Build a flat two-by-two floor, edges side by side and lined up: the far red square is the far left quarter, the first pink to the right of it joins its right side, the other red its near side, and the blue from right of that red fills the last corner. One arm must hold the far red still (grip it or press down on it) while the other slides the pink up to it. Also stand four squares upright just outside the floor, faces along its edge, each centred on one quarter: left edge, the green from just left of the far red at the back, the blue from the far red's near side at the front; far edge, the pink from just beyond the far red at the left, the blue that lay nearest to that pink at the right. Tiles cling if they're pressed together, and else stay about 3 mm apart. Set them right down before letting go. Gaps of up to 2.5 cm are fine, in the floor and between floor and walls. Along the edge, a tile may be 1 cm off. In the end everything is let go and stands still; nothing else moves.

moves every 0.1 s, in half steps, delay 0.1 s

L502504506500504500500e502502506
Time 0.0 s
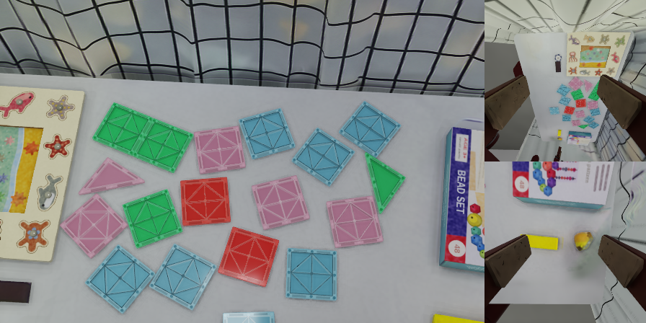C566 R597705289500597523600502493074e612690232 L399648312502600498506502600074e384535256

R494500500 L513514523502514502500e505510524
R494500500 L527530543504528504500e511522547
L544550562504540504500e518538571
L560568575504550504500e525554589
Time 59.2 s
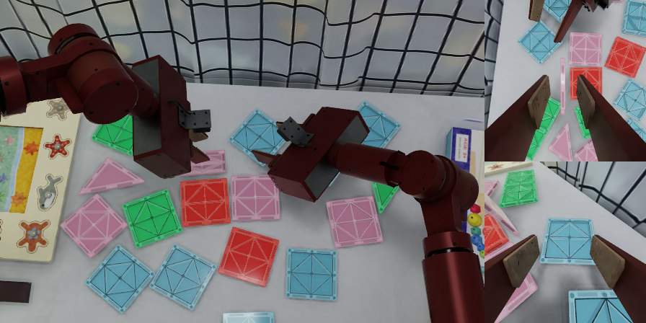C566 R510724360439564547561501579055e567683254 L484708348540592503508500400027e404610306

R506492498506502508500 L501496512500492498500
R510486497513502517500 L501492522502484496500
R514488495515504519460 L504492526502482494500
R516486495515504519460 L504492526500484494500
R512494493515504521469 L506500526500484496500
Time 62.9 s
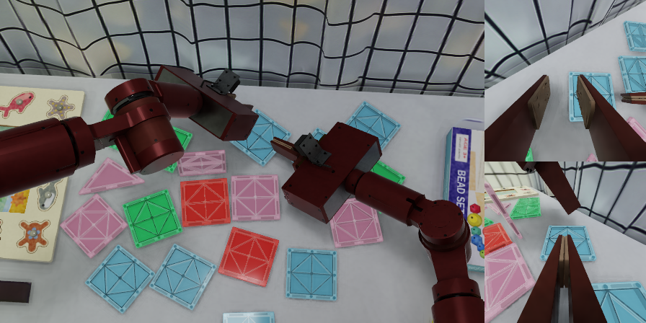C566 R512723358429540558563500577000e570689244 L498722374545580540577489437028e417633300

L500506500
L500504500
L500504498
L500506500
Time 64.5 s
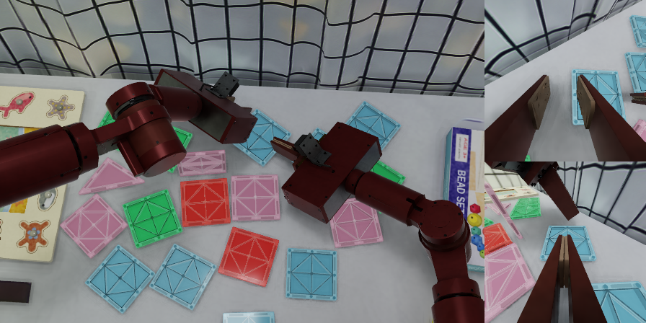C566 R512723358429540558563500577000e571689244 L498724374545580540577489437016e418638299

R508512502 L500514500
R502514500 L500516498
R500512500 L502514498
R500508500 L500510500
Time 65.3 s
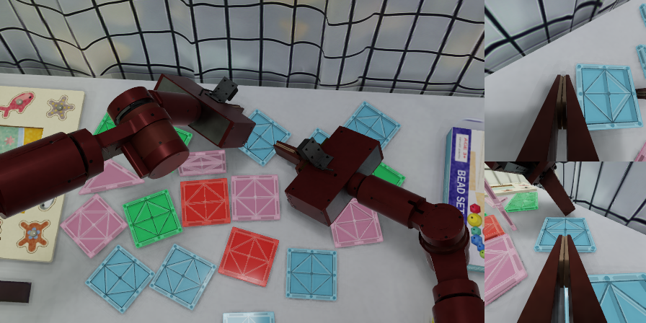C566 R514727358429541558563500577000e571689245 L498728374545580540576490436000e419642297

R496498504 L504502496
R494500504 L504500496
R494500506 L504500496
R494500506 L506500496
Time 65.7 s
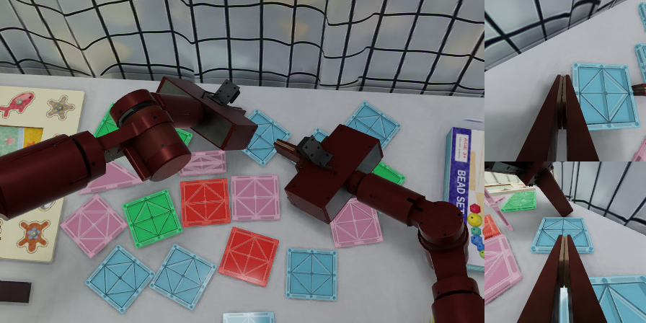C566 R514727359430541558563500577000e571688246 L499729373545580540576489437000e420642297

R494500504 L506500498
R494500504 L506500498
R496500502 L502494498
L502488498
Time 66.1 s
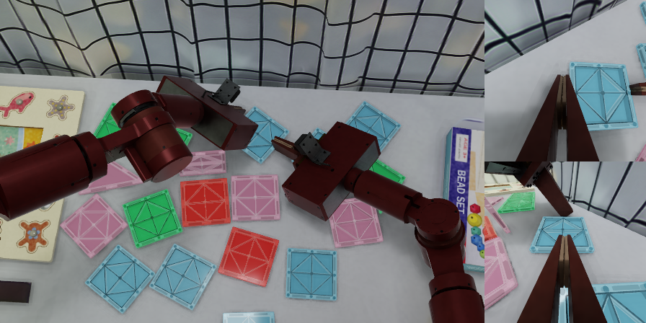C566 R513727360430541558564500577000e571688247 L498728374544580541577491436000e420641297

L504482498
L504476496
L506474496
L508474496
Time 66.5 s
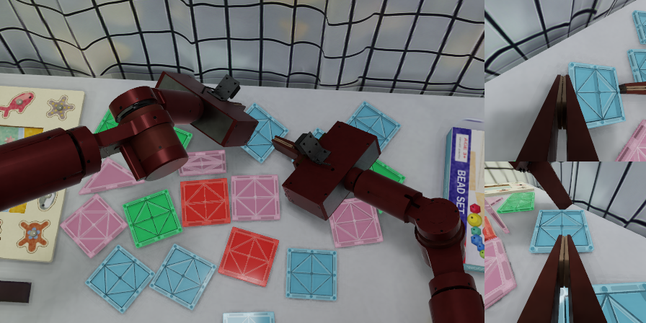C566 R513727361430541558564500577000e570687247 L498725373544580541577491436000e418637299

L510474493
L512476493
L512476491
L513478489
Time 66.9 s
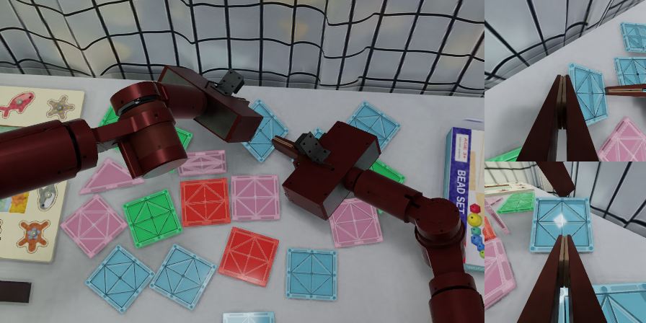C566 R513727361430541558564500577000e570687247 L500719372544580541577491437000e417632301

L513480489
L515480487
L517482485
L517484485
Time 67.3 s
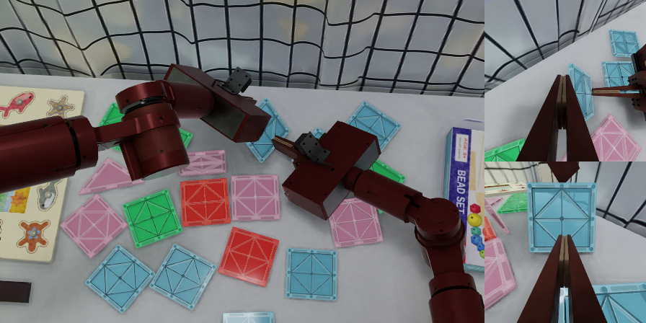C566 R513727361430541558564500577000e570687247 L503715370544580541577490437000e418628301

L517486485
R500500498 L517488485
L512494491
R506498496 L511496489
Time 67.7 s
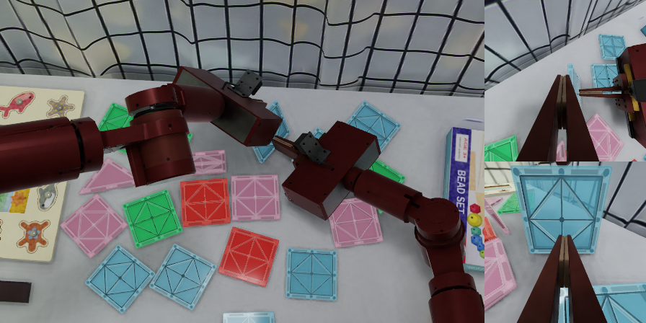C566 R513727361430541558564500577000e570687247 L507712367544580541577490436000e419626302

R510498493 L513494487
R508500494 L511494489
R506498494 L512496491
R506496494 L511498489
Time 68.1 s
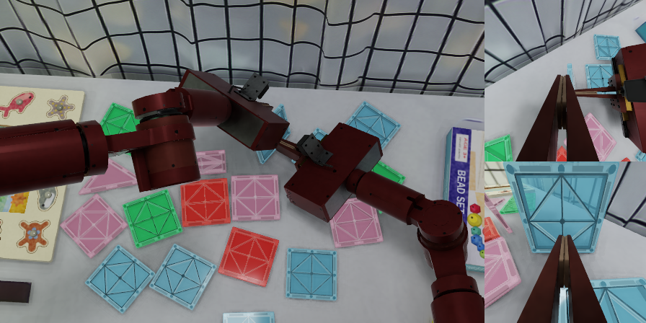C566 R513726360429540558564501577000e571688246 L509711365545580541576490436000e420625301

R506498494 L511498489
R506498496 L510498491
R504498496 L510500491
R504498498 L508500494
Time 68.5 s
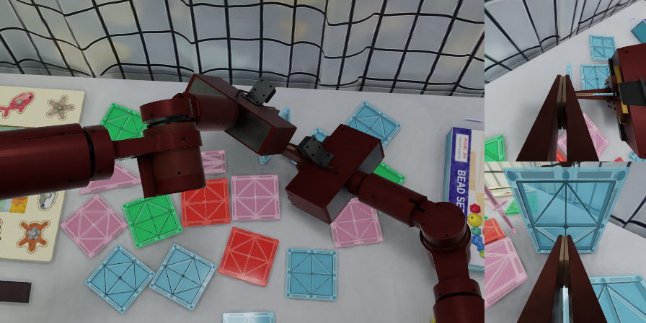C566 R514725359429540558564501577000e571689245 L511711363545580541576490436000e422624301

R502500498 L508500494
L508500494
L508500494
L504500496
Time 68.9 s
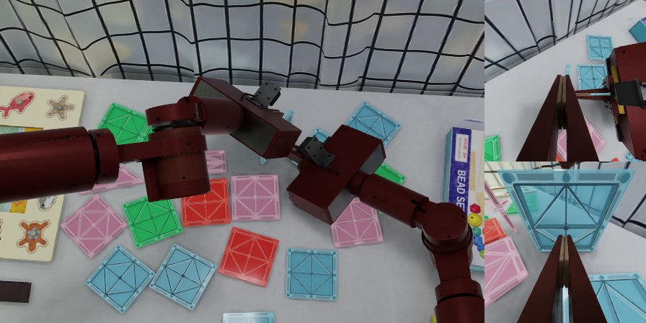C566 R514725358429540558564501577000e571689245 L513711362545580541576490436000e423624301

L502498498
L500496500
L500494500
L500494500
